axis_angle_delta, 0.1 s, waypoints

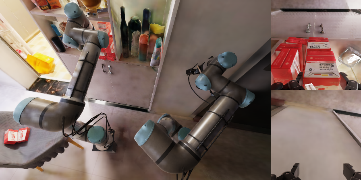R 377 -362 432, 50 1 -87, 1 100 2, 87. L 573 326 540, 49 -8 -87, 16 99 0, 74. Camera -191 44 1056, 56 1 -83, 2 -100 1

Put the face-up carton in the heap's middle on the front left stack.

right gripper: 8.7
left position: 0.0 0.0 0.0; rotation: -0.94 -0.30 -0.14 0.3; gripper: 7.3
